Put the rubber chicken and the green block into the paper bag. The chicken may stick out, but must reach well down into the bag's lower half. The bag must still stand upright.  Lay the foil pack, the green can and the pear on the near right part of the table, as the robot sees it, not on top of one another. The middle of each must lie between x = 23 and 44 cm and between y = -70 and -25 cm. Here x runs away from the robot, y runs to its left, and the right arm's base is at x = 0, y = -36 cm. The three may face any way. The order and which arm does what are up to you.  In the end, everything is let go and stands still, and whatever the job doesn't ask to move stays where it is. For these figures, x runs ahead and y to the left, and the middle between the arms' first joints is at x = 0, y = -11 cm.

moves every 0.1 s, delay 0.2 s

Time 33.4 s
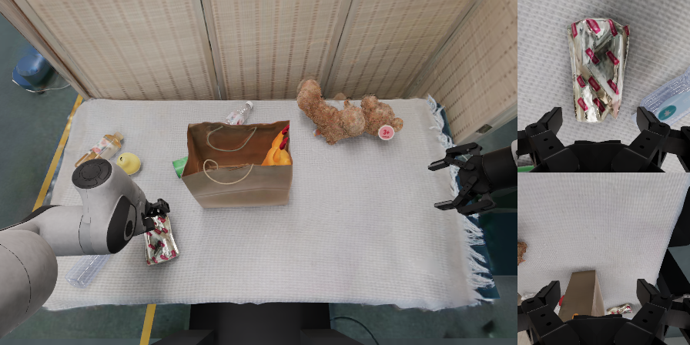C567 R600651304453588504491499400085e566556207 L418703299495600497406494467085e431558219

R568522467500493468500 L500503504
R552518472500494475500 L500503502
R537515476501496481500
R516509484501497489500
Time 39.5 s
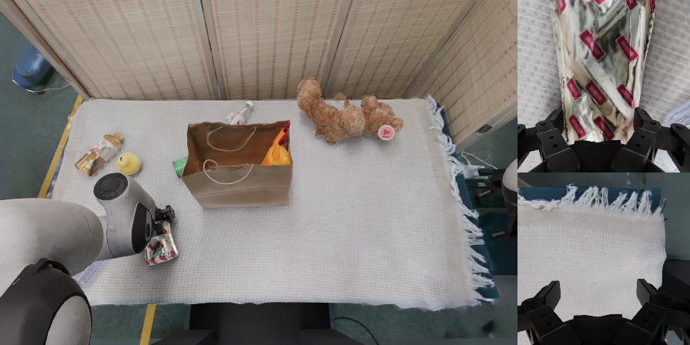C567 R632660291500600500499500400085e564556201 L417722301495600498405495468072e434567239

L522465492
L539450486
L562452477501501498490
L578459470
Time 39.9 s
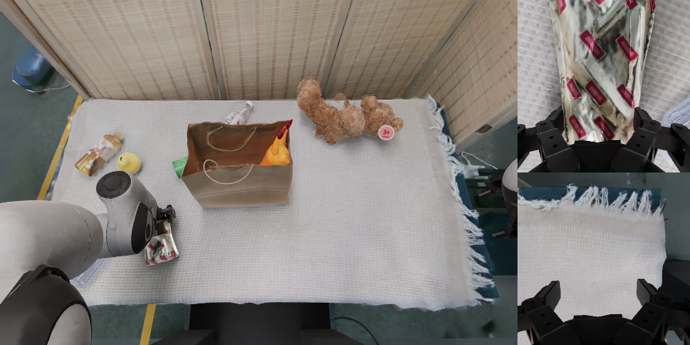C567 R632660291500600500499500400085e564556201 L419720301493600497405493469072e435566236

L587472463501502498490
L589483460
L588490461500502499490
L586493463500502500490
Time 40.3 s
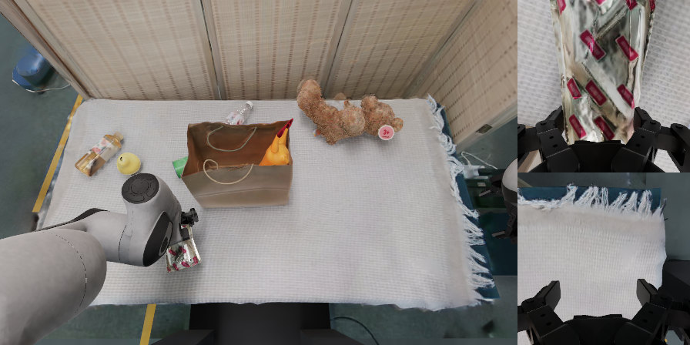C567 R632660291500600500499500400085e564556201 L441710294495600498405494471072e437560223

L585493466500502500490
L585493468500502500490
L586493472
L587493476500501500490
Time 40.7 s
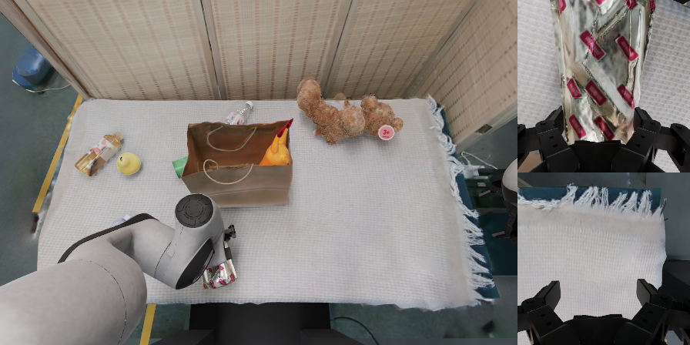C567 R632660291500600500499500400085e564556201 L468710282495600499404495474072e442558218

L590494486500501500490
L593497494
L595500505498501500490
L597503513
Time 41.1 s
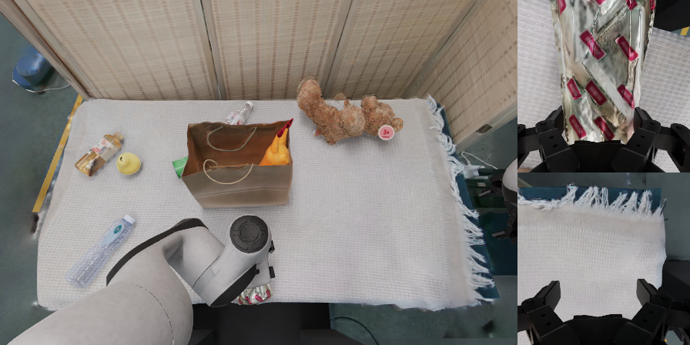C567 R632660291500600500499500400085e564556201 L494708274495600500403495478072e448559216

L597505522498501501490
L598506527498501501490
L598506530498502501490
L599506532
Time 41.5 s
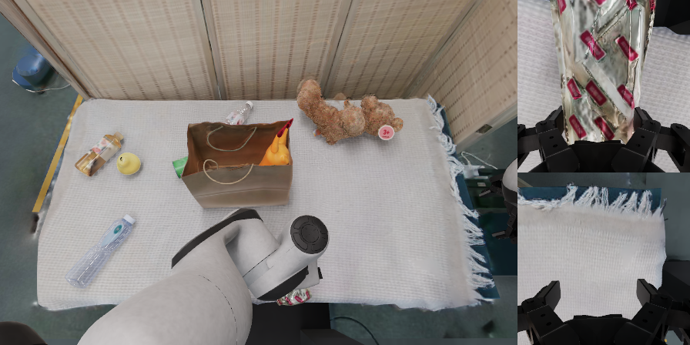C567 R632660291500600500499500400085e564556201 L521707274496600500402496480072e458564222

L600506533499502501490
L600506533
L599509532499502501490
L598513531
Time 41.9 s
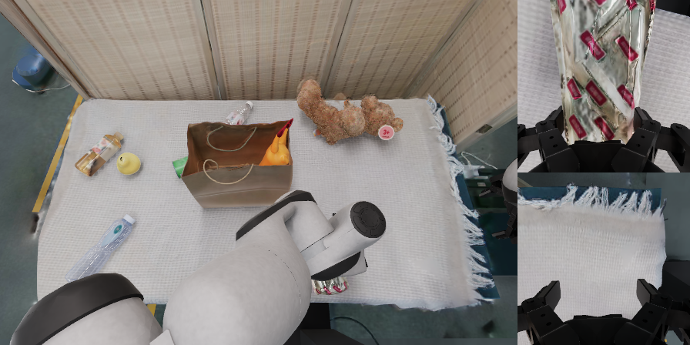C567 R632660291500600500499500400085e564556201 L547708280495600500402495483072e471574230

L586522529
L574530527
L553534522
L535534519
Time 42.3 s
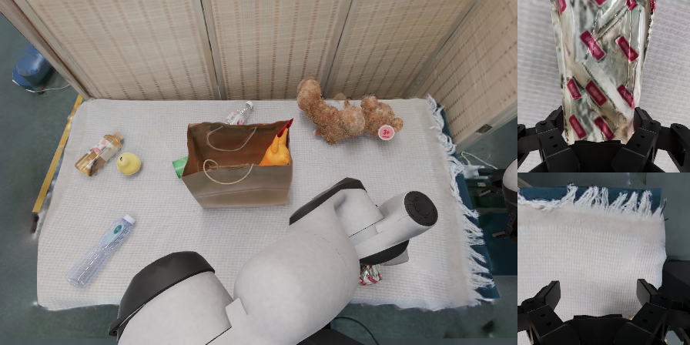C567 R632660291500600500499500400085e564556201 L572711286495600500401495485072e485588236

L521525515
L513515513
L509503512
L508500510
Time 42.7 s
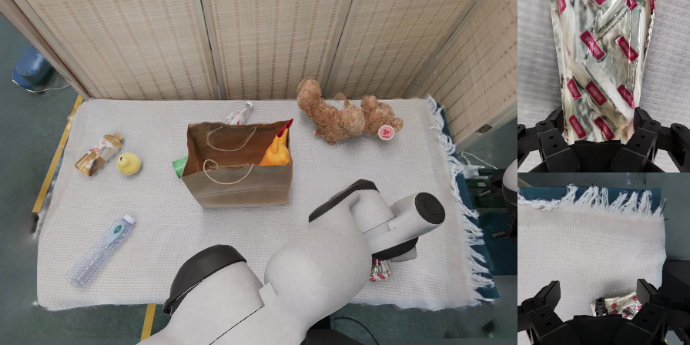C567 R632660291500600500499500400085e564556201 L581722288494600499401494485072e492602240

L506500509
L506500508
L505500508
L505500508
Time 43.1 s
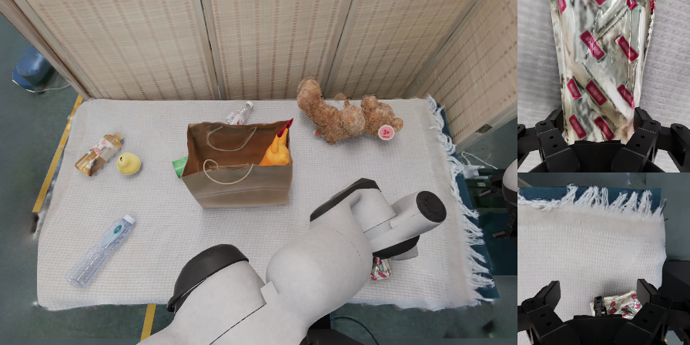C567 R632660291500600500499500400085e564556201 L582723289494600499401494485072e493603241

L504500507
L503500505
L502500504
L501500502
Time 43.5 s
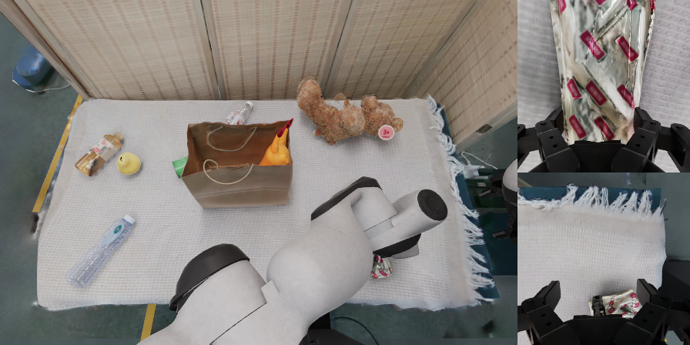C567 R632660291500600500499500400085e564556201 L583723290494600499401494485072e493604241

hold
hold
hold
hold
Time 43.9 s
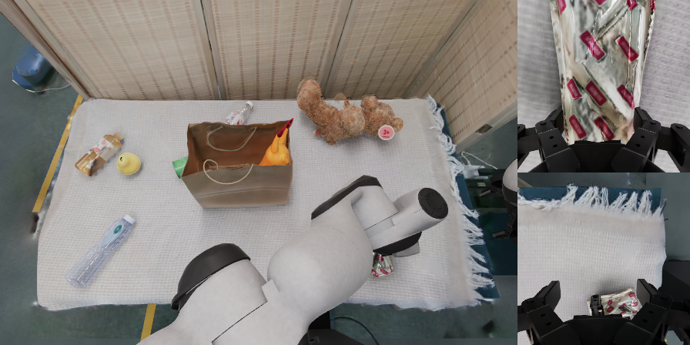C567 R632660291500600500499500400085e564556201 L584723291494600499401494484072e494605241

L499500499500501500514
L499500499500501500513
L499500499500501500513
L500498498500501500506
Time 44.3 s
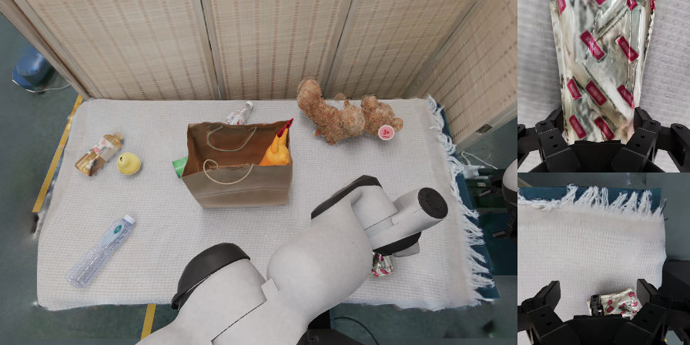C567 R632660291500600500499500400085e564556201 L584723291494600499401494484076e494605241

L501485498
L502473498
L496450498500498499500
L490430498500495500500
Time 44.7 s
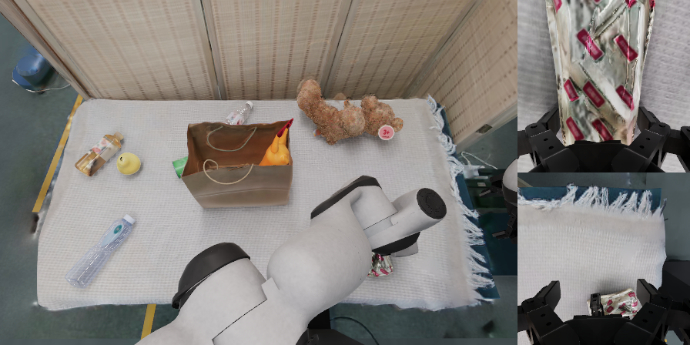C567 R632660291500600500499500400085e564556201 L584723291494600499401494484085e493605241

L466427495499491501500
L443431489499487501500
L418450483498485501500
L401465478497484501500
